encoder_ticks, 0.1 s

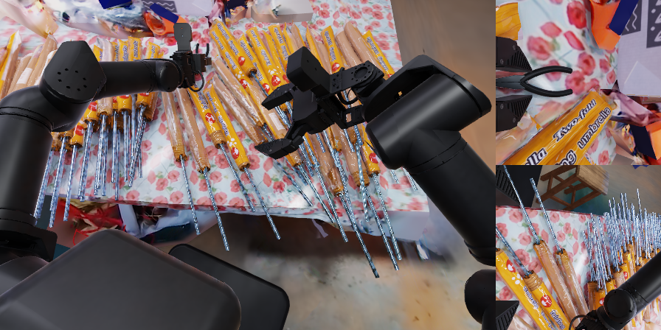R joints -86 -43 73 -104 -50 40 63, 430 33 250, -19 68 -71, 96 27 -1, 108. L joints 88 148 45 -54 142 -3 29, 743 389 27, 68 30 -67, 40 -92 0, 30. Camera 147 -73 753, 36 16 -92, 41 -91 0
1072,1563,2882,868,1475,2504,2762,108,3048,3732,2563,1429,3662,2011,2378,30

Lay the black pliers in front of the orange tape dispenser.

1072,1563,2882,868,1475,2504,2762,107,2978,3676,2562,1307,3640,2001,2431,40
